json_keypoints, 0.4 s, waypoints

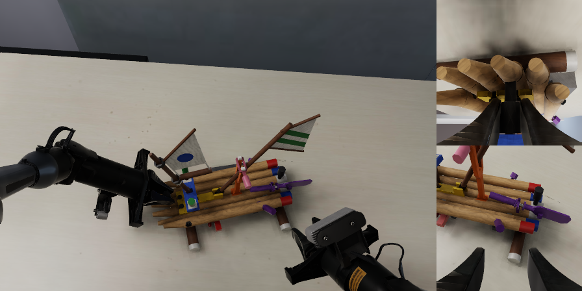R 214 -166 150, 71 42 -56, 51 -86 0, 35. L 288 112 71, 10 -73 -68, 99 14 -1, 16. Camera -8 -31 734, 55 6 -83, 10 -99 0
{"right": {"points": [128.4, -216.8, 217.5, 199.9, -142.4, 150.1, 228.2, -190.1, 150.3]}, "left": {"points": [276.8, 199.4, 152.6, 306.1, 114.7, 70.8, 270.7, 109.8, 71.0]}}

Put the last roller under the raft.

{"right": {"points": [129.2, -217.6, 218.3, 200.3, -142.8, 151.0, 228.4, -190.8, 150.4]}, "left": {"points": [269.6, 212.1, 151.9, 292.1, 126.5, 70.3, 272.3, 123.4, 70.5]}}
